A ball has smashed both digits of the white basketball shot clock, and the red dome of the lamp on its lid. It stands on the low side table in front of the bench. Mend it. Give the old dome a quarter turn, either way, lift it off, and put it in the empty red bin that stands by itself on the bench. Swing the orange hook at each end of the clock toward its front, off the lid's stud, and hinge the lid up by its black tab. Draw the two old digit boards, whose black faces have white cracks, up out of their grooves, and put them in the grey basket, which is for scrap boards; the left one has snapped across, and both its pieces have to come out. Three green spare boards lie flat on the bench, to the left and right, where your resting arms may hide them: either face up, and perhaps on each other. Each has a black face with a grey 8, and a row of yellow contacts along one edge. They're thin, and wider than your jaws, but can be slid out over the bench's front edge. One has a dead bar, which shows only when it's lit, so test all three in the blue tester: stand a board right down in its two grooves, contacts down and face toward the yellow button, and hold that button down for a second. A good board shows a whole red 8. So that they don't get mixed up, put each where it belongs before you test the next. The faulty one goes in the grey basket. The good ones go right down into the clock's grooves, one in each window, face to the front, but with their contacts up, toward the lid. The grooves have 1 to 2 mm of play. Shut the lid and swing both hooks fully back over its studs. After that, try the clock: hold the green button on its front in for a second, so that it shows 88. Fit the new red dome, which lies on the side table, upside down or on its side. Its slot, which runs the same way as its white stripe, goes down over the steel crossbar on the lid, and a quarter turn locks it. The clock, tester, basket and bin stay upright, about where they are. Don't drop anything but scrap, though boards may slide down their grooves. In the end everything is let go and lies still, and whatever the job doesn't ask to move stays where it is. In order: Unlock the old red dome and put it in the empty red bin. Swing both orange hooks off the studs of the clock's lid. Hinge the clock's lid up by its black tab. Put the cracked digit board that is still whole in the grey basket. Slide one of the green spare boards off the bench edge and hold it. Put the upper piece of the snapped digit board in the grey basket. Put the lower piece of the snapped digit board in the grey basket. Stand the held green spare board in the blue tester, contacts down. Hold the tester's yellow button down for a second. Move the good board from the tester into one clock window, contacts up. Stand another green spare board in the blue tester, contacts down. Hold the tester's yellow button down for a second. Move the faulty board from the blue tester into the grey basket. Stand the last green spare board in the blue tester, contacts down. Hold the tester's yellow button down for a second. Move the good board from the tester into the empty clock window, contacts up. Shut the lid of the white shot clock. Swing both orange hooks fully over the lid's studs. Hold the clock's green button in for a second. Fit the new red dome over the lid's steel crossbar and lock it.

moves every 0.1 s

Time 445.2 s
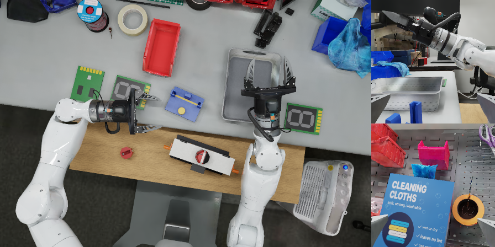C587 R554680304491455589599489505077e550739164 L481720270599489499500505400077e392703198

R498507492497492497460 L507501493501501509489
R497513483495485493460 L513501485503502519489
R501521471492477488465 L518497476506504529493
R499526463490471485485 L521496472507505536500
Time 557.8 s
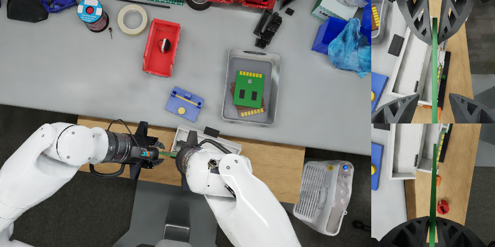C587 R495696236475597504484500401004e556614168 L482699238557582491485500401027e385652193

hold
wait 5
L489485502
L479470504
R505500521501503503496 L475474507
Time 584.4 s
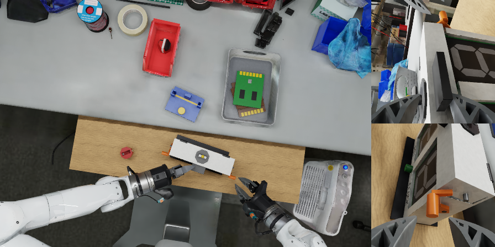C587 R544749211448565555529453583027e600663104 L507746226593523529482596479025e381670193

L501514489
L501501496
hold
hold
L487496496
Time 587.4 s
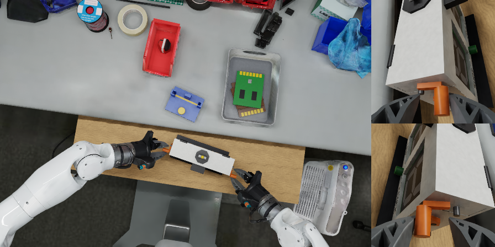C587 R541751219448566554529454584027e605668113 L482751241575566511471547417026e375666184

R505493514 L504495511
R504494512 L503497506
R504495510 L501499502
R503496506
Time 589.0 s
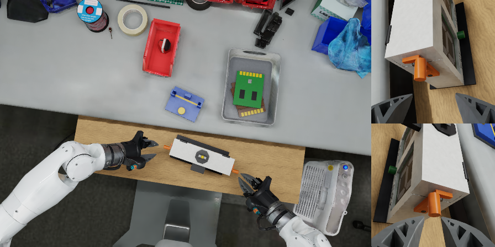C587 R546747214448561560537453580007e601665106 L470750240564576510467539414048e373667178

R477537472497516517486 L449518491494497531529
R461545488496516518500 L447522491494497534510
R446544497496514519500 L448524489493498535500
R448544500494515519500 L448525488493498535500e524475534
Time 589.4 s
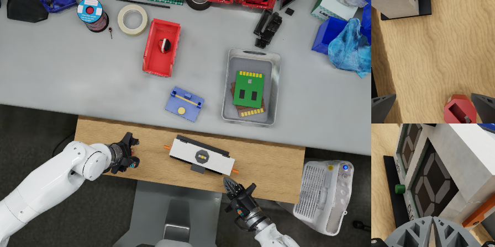C587 R532761213451549572566467568000e605672117 L447758237521598505461513409067e377660184

R447542501493516520500 L460520491495499526500e521484528
R446542501492517521500 L475515491495500517500
R451537499492515519500 L486509494497500509500
R457532498492513517500e481558541 L495504497499501503500
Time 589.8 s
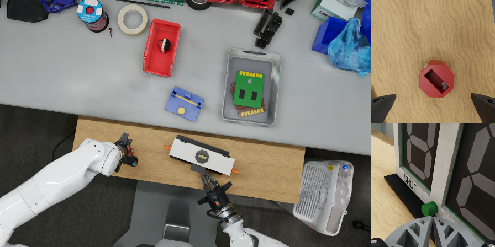C587 R513775216457542579586494550000e606693143 L439763235501600501461501408067e383655191

R476518497495508510500e487534516 L498502497
R491507497498502503500 L498502497
R500502498 L498502497
L498502497
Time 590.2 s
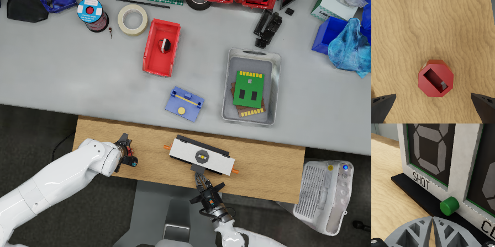C587 R509778216458542580588500547000e603701147 L438763235501600501461501408067e383655191

L499501497
L499501498
hold
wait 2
R499504506 L500513500500501501500
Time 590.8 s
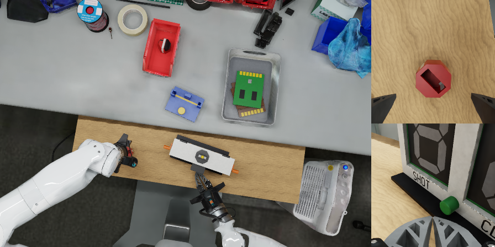C587 R509779215457543580588500547000e603701147 L438764235501600501460501408067e383655192

R498507513 L500526500500502501500
R499505517 L499532498
R499503516 L499530497499502500500
R501501512 L499528498
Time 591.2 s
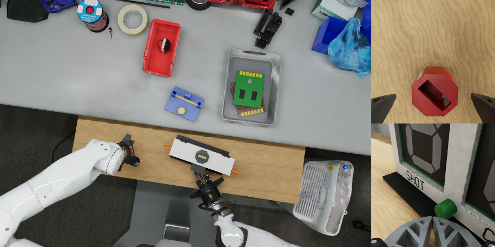C587 R509781220457543580588500547000e602702150 L438775235501600501458501409067e385658195

R502500510 L499527498
R503500509 L500516499
R503499509 L500506498
R502498507 L500501500500500500460
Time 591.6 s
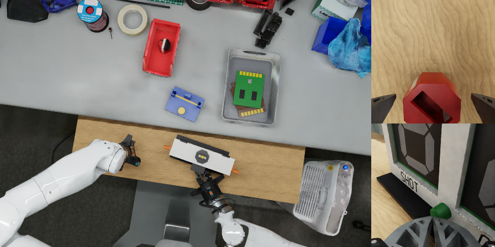C587 R509782222457543579588500548000e602702150 L438780234500600500458500409061e386660197

R501498505 L501501501500500500460
R501498504 L501501501500500500460
R502497504 L500501501500500500460
R502497504 L500501500500500500460
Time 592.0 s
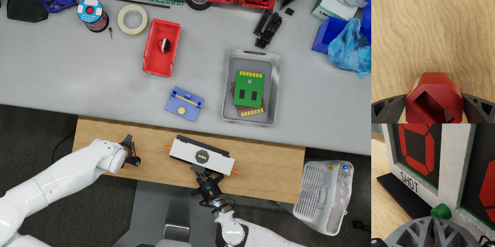C587 R509782222457543579588500548000e602702150 L438780234500600500458500409046e386660198

R502498504 L500501500500500500460
R501498504
R501498504
R502498503
R502498503
R501499503
R501499502
R501499502
R501499502
R501499502
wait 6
R499498490 L501482500
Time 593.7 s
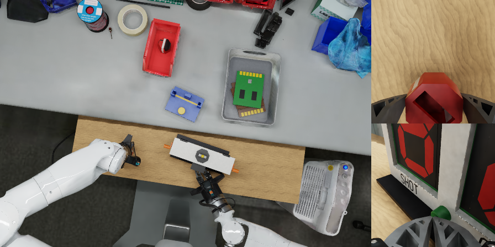C587 R509781223457542580588500547000e602701150 L438779234500600499458499409046e385660197

R497497480 L502463500499500499490
R502480469504494501500 L521449502496498484490
R507463462507487501500 L537446502493496471490
R514450469512483500540 L541446504491493466490
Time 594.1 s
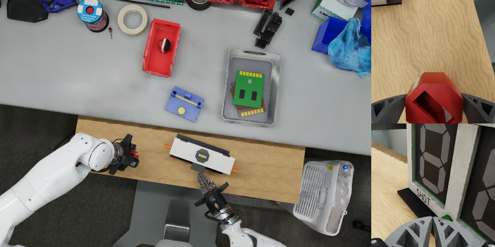C587 R511768214448533579582494557005e606692140 L448760232526596490459502409046e379660189

R513441477516479500540 L543447503489493464490
R511438490518476497540 L545450503489493464490
R508435500521475495535 L545453502488492464490
R503434516524473494522 L547455502487492464490
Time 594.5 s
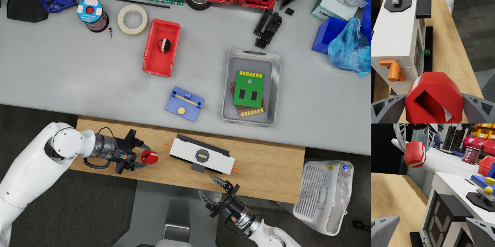C587 R514742210423515562557473578061e608677125 L469738233572566481469506405046e376665185

R500440526525471492509 L547458503487492465490
R495447539527471493500 L550461504487493465490
R491454547528471495500 L552463503488494465490
R489466547525475498500 L547472503489495470490e513520523
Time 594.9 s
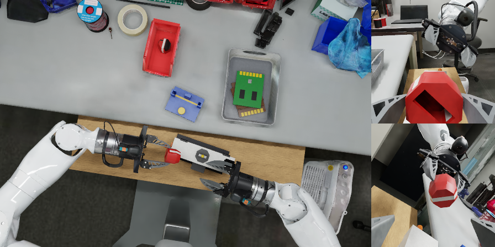C587 R511720225404503528521440577065e608681139 L489720235597518483482504402046e379670190

R489474545522479500500 L542477502490496474490e515522523
R493490525511489500500e490519539 L524491500494497486490
R498501510502498499500e496513509 L509503497497500497490
R500507498
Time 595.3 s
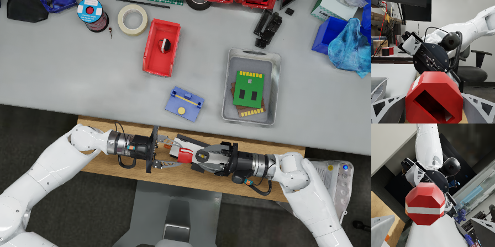C587 R509714235401499516512428569065e605687154 L497716235599500485485500401046e382674195

R499507496
R499506496 L501498500
R499506496 L500498500
R499504497
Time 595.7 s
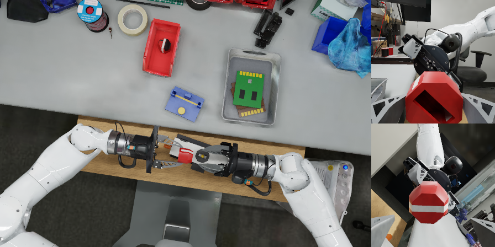C587 R509715234401500516511429570065e605687154 L497716235599500485485500401046e382674195

R499503498
R500502499
hold
hold
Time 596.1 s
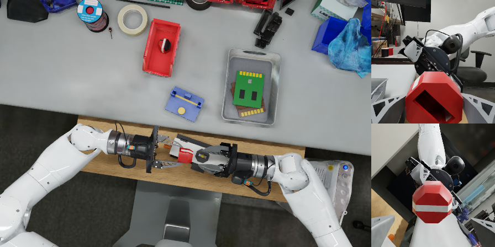C587 R509716234401500515511430570065e605687154 L497716235599500485485500401046e382674195

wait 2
R489500501
R478500501
R472497500
R475497502
